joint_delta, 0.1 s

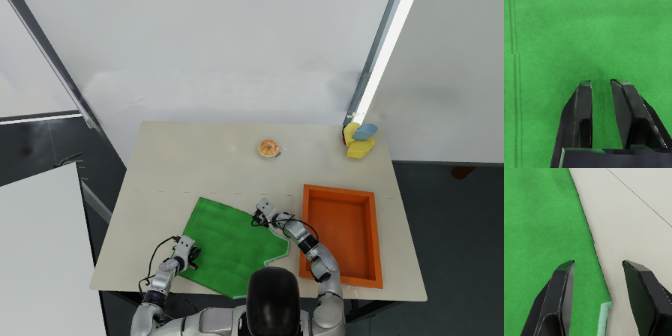R joints -71 -20 46 31 43 40 18, 405 48 56, 46 65 -61, 81 -59 -2, 36. L joints 15 75 5 -11 -61 24 -23, 266 265 33, 66 -39 -64, -45 -89 7, 15. Camera -82 47 1122, 55 2 -84, 5 -100 0

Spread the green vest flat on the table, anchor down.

R490506505540486466526499 L509494516474513477517499
